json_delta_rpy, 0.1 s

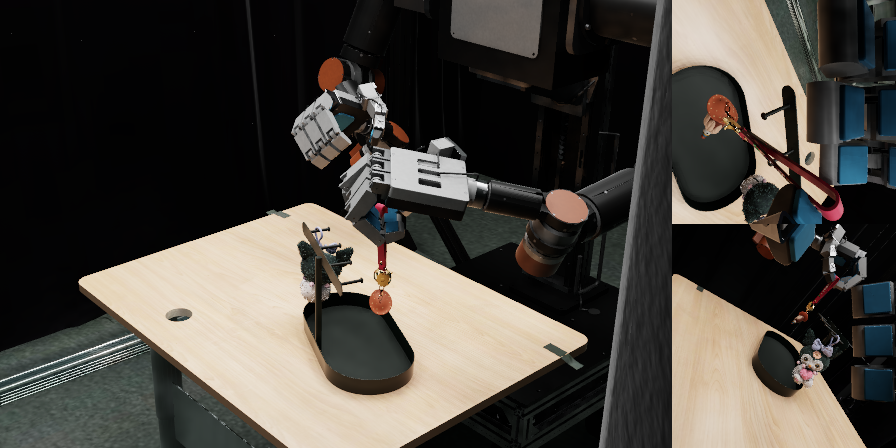R 351 -104 241, 24 85 -47, -96 28 0, 46, tips -101 -61 139, -107 -122 140, -80 -138 137, -52 -151 132. L 637 251 283, 6 -39 -92, 98 -15 13, 0, tips -99 74 130, -85 92 119, -48 86 86, -23 101 75. Camera 1582 1262 917, -59 -69 -42, -76 65 0

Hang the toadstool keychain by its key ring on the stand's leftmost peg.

{"right": {"grip": 0.35}, "left": {"position": {"x": 1.1, "y": 2.2, "z": -0.5}, "rotation": {"roll": -1.0, "pitch": 0.5, "yaw": 0.7}}}
